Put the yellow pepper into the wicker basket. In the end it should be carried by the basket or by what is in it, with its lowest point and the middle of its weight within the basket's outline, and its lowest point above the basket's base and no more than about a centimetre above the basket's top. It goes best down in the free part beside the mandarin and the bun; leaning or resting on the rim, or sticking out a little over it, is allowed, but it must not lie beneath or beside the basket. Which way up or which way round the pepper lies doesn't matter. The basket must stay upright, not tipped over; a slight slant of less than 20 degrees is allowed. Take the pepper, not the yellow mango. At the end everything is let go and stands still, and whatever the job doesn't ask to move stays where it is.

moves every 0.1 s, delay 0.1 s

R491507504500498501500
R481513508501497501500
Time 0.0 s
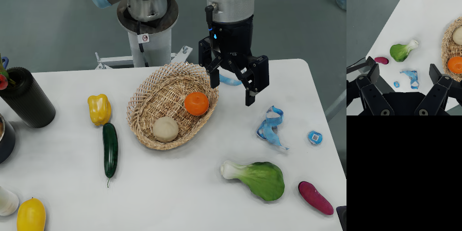C562 R530633329514592464565464434087

R462526515502491503500
R446535522504487504500
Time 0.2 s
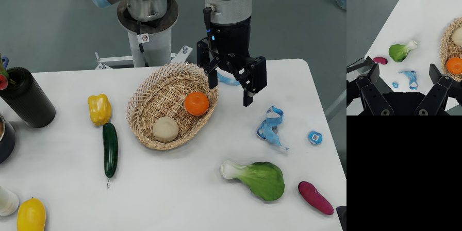C562 R529634329514592464567464434087

R432544527505481506500
R424550531507476507500
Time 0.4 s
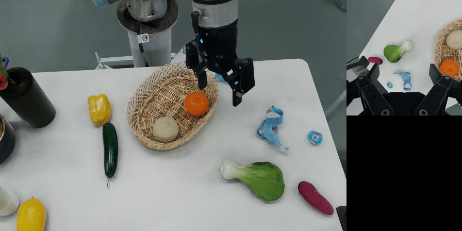C562 R521639332514593467571467438087

R419553534508471509500
R416554535509468510500
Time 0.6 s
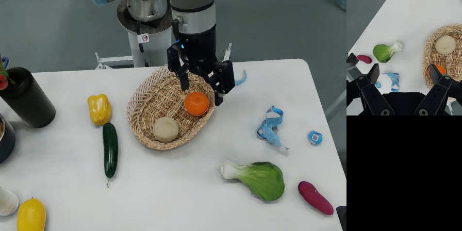C562 R512646336514595471579471445087

R415554536509465511500
R414555537510464511500
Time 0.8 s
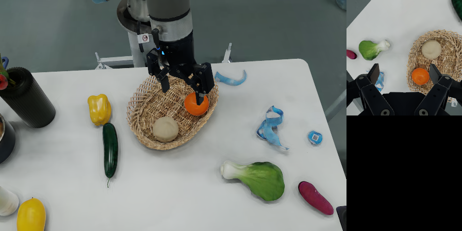C562 R501652340514596477587477456087

R414555537510463512500
R414555537511463512500
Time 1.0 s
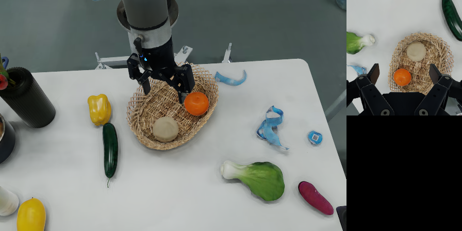C562 R491659344512598482593483469087

R414556537510464511500
R414558536510466511500
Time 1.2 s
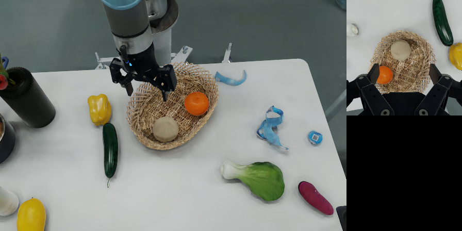C562 R483664347510599487597488479087

R414559536509469510500
R415560536509472509500
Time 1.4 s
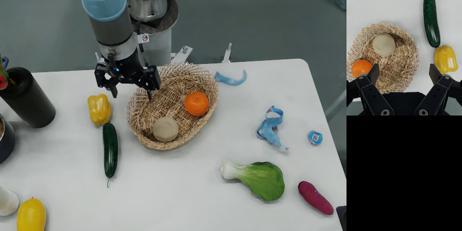C562 R470672352506600493600494497087

R421559533507478507500
R426558531505483505500
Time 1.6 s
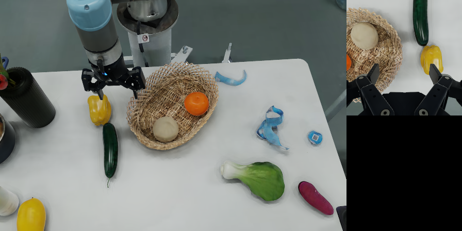C562 R460679356503600497600498508087

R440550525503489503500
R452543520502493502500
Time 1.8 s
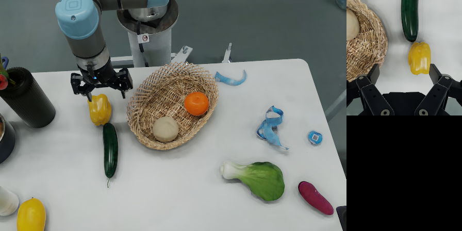C562 R452686359501600499599499514087

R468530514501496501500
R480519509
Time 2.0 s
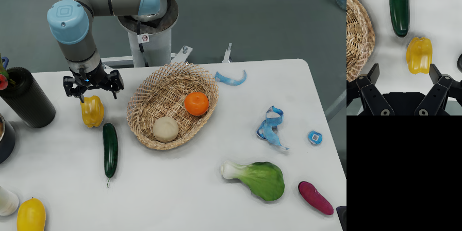C562 R446691362500600500599500517087

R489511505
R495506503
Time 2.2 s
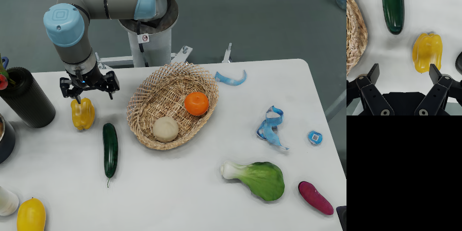C562 R445693362500600500598500517087

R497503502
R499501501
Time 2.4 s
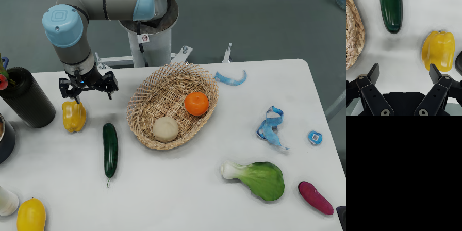C562 R444693363500600500598500518087

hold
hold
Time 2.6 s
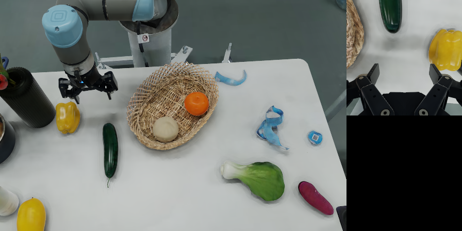C562 R443694363500600500598500518087

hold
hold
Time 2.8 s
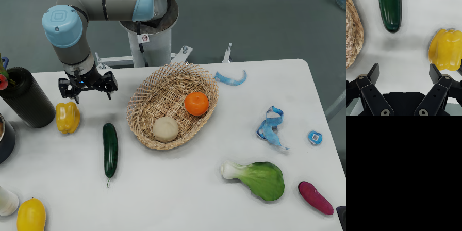C562 R443694363500600500598500518087

R491496494503496503500
R482493489505492506500
R467489480511482514500
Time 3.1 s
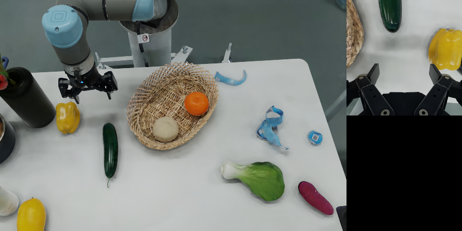C562 R443693363499600501598501519087

R455488474515474520500
R448503474517471522500
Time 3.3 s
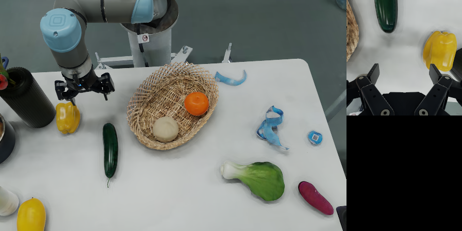C562 R440693361495600504597504524087

R445519475517471522500
R454533483513478516500
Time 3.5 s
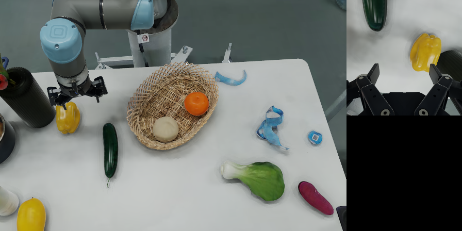C562 R432693357482598511591513539087

R463542491509486510500
R474542497505492506500
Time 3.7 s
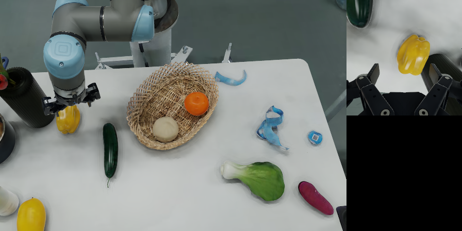C562 R427696355475596514587516547087

R481538501502496503500
R487531503
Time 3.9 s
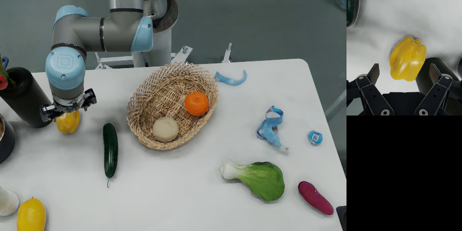C562 R424701355472595515585517550087

R490524503
R494516502500500500460
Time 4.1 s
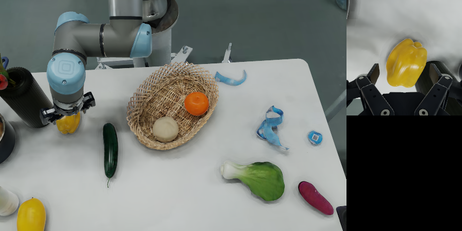C562 R422706355471595515584517551087

R496510502500500500460
R498507501500500500460
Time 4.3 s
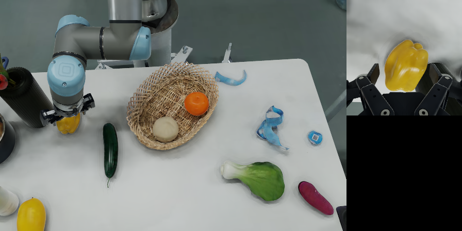C562 R421707355471595515584518551087

R499504501
R499503501500500500460
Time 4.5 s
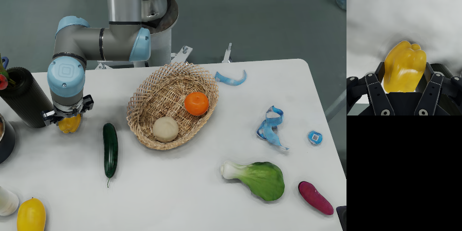C562 R421708355471595515584518551056

R499502501500500500460
R501500501501500500460
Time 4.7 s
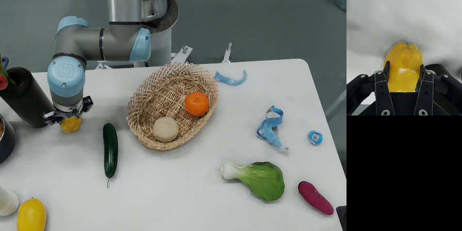C562 R421708355471595514584518551051

R501500501501500500460
R501500501501500500460
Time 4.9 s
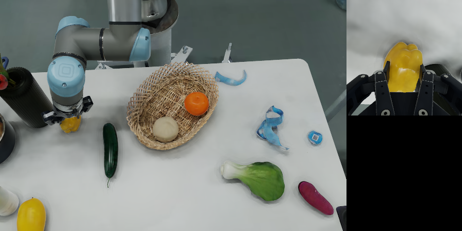C562 R421708355471595514584518551050

hold
hold
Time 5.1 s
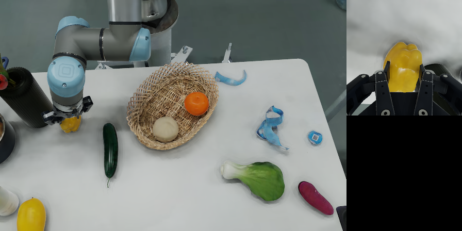C562 R421707355471595515584518551049

R500501502
R500501502
R504489500
R508477498
R524458492
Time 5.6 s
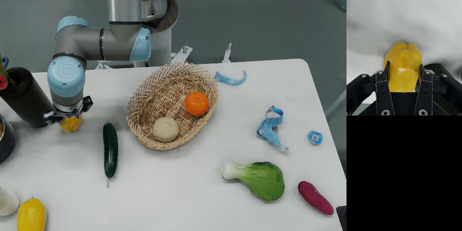C562 R421707355471594515584518551048

R539441485
R560437485
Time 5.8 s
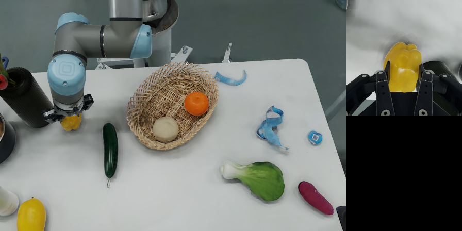C562 R424701354471594516584517552048

R576438487
R590447494
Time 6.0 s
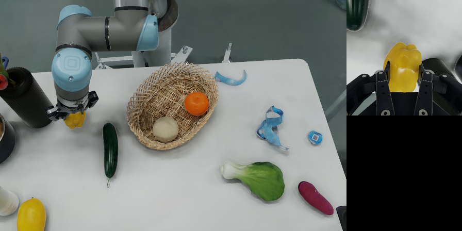C562 R430696353471594516584517552048

R599456501
R605468510499500499490
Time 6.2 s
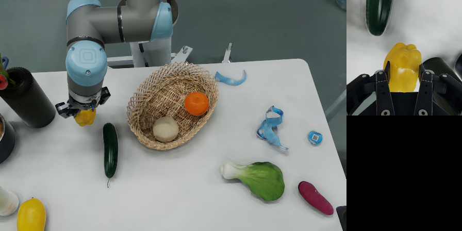C562 R443688352471594516584517552048

R608476518
R608486527
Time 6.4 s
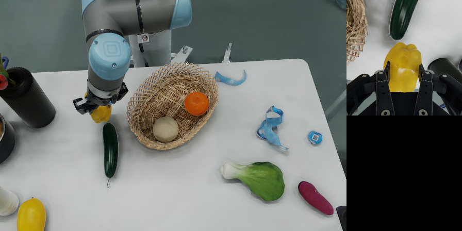C562 R456684353471595515584517551048

R607495535
R599503541
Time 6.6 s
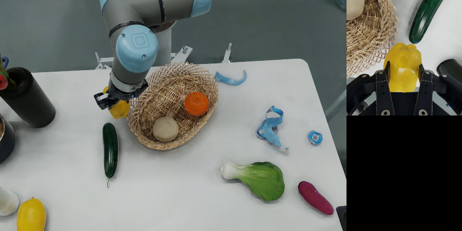C562 R469682356471595515584517551048

R592509545
R575512543
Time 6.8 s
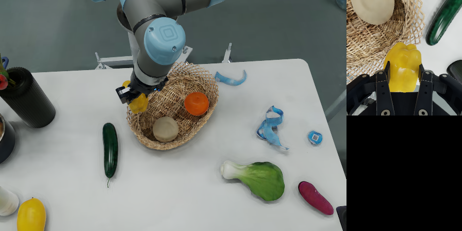C562 R481683361471595515584517551048

R560513539
R539510528
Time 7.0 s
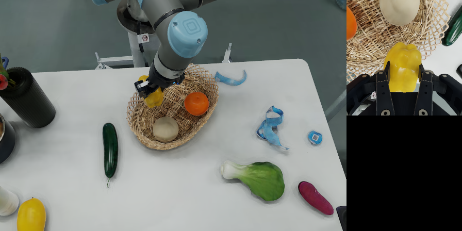C562 R489685367471595515584517551048

R524507518
R513504510
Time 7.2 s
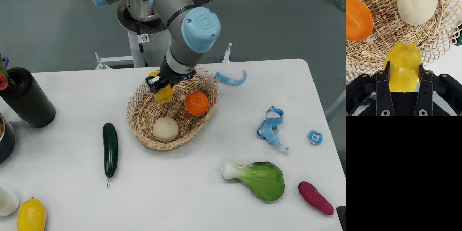C562 R493686369471595515584517551048

R507502505
R503500502
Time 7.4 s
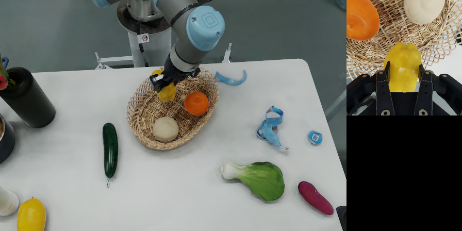C562 R495686371471595515584517551048

hold
hold
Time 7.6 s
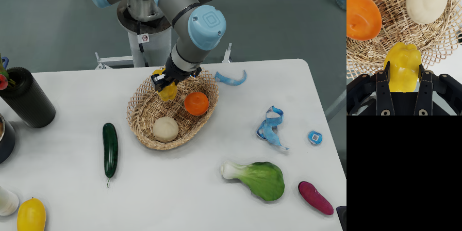C562 R496686371471595515584517551048

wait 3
R499510499
R499519498
R499529498
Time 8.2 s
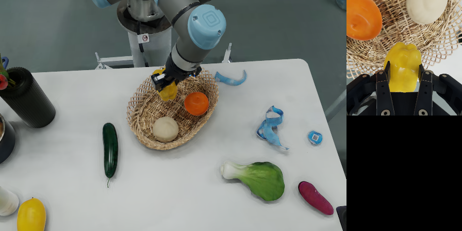C562 R496687371472595515584517551047

R499537499501499500490
R499536499
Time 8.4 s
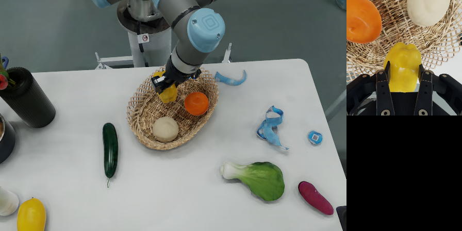C562 R496691371472595515584517551047

R499534500
R499528500
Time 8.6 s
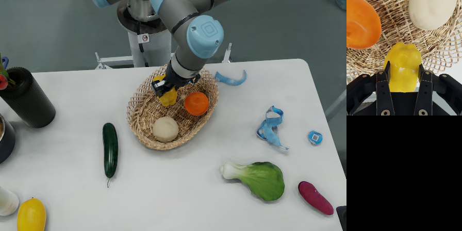C562 R495695370472595515584517552047

R500523500
R500516501
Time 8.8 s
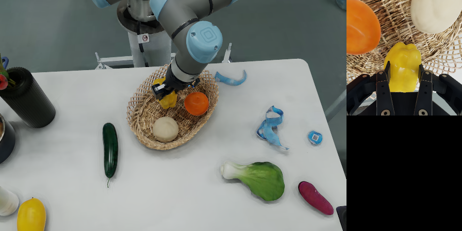C562 R495697370472595515584517552047

R500511501
R500507501
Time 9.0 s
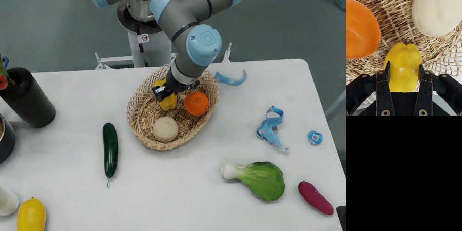C562 R495699370472595515584517552047

R500504501
R500503501
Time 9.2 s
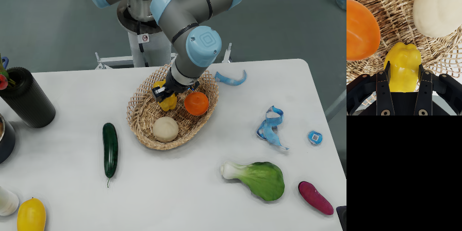C562 R495700370472595515584517552047

R500502501
hold
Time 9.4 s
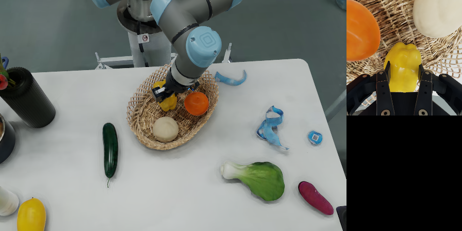C562 R495700370472595515584517552047

R500501501500500500518
R500500500500500500518
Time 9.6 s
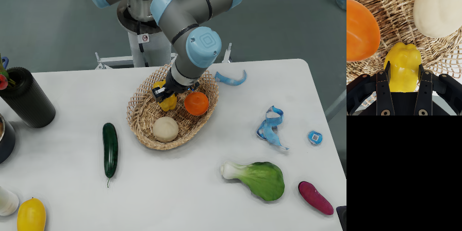C562 R495701371472595515584517552047

R500499500500500500518
R500499500500500500519
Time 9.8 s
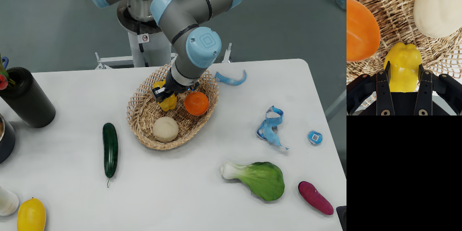C562 R495701371472595515584517552052

R501490500500500501513
R501481500
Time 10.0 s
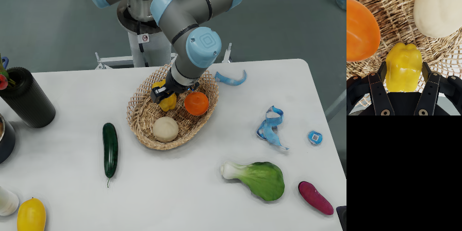C562 R495701371472595515584517552065

R503460499499501501523
R503440498499500500522
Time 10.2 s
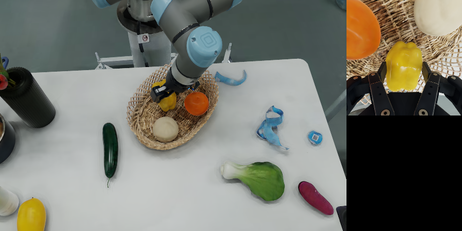C562 R495698371471594516584517552065

R502430498499500500522
R501424499499500500522
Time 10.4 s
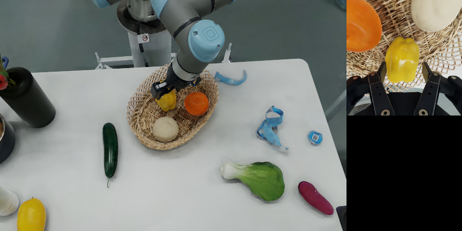C562 R496693371471594515584517552073

R499433500499500500506
R498442501
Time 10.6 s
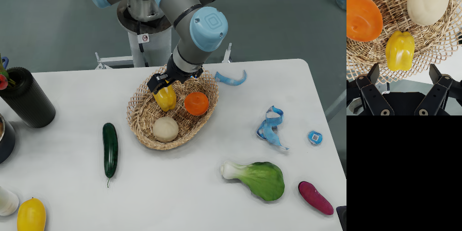C562 R496685371471594515584517552087

R498460501
R498474500
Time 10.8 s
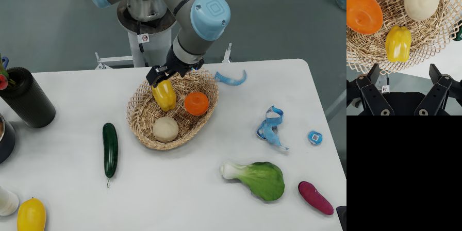C562 R496676371471594515584517552087

R499485500
R499492499
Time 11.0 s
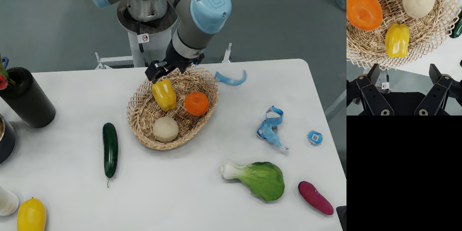C562 R496674371471594515584518552087

R500495499
R500497499
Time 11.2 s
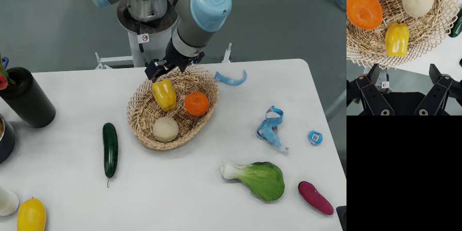C562 R495673371471594515584518552087

R500497499
hold
